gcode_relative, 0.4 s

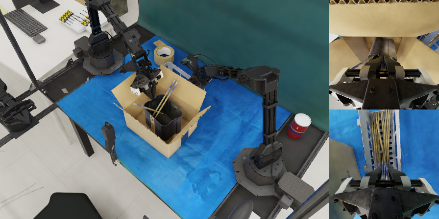R 149 -2 47, 0 41 -91, 98 -17 -7, 14. L -65 50 143, -4 -33 -94, 100 2 -5, 0. Camera -617 -523 1074, 46 41 -79, 67 -74 0

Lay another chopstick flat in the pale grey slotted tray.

T1 G91 G1 X2.9 Y-1.1 Z30.9 A-0.2 B0.1 C0.0 S15.4
T2 G91 G1 X0.2 Y0.2 Z-0.2
